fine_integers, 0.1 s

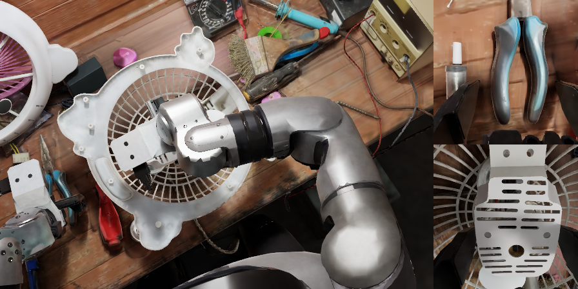R 272 -9 81, 19 13 -97, 97 10 21, 75. L 243 207 13, 34 -2 -94, -5 -100 1, 75. Camera 67 -11 778, 23 -9 -97, -36 -93 0
27184,-866,8067,20427,22882,3545,7497,24344,20737,1256,30776,-801,5414,7508

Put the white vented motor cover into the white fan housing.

27177,-861,8020,20426,22883,3543,8140,24219,20632,1052,30820,-836,5299,4008
